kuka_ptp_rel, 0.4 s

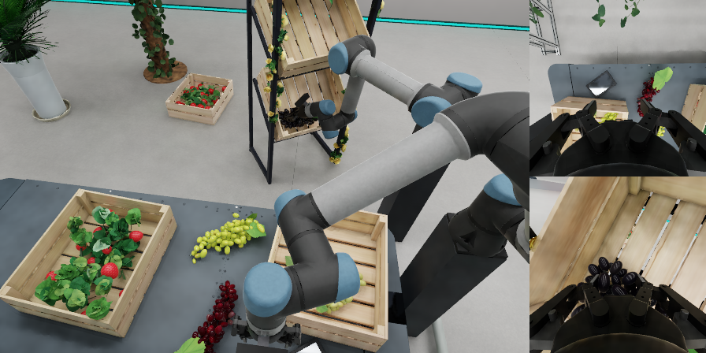R joints -223 -3 89 -231 -85 -14, 627 -611 12, 66 -48 -57, -50 -86 15, 67. L joints -156 -54 84 -120 -90 -67, 577 652 343, 0 0 -100, 100 2 0, 85. Camera 549 861 1123, 10 -66 -74, -99 -15 0

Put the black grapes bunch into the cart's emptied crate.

R: PTP_REL {A1 0.29, A2 -1.95, A3 2.27, A4 1.26, A5 -0.09, A6 1.10}
R: GRIP(28.1)
L: GRIP(84.5)
